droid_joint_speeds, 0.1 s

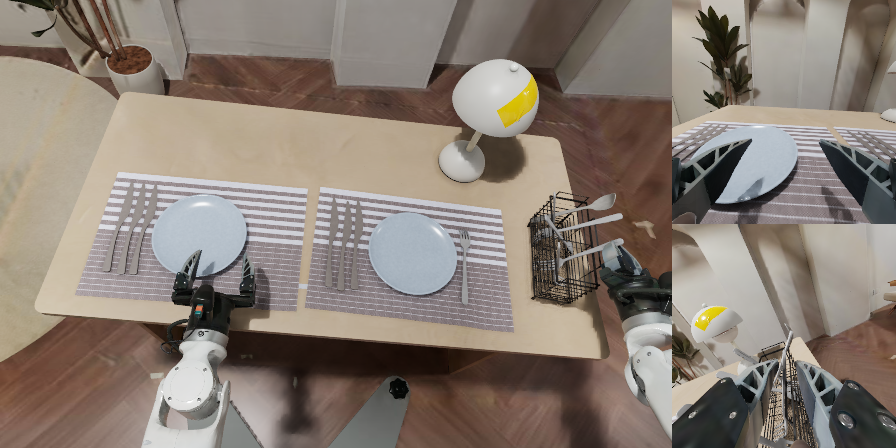R joints -84 -7 48 -73 116 -20 19, 503 -584 170, 98 -8 -18, -15 -91 -38, 27. L joints 109 -92 -87 -102 0 -1 1, 478 170 73, 99 -2 -12, -2 -100 4, 84. Camera 148 9 849, 48 -7 -88, 1 -100 9

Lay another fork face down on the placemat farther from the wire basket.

[0.11, -0.10, 0.03, 0.09, -0.13, 0.11, -0.04, 0.67, 0.00, 0.00, 0.00, 0.00, 0.00, 0.00, 0.00, 0.01]
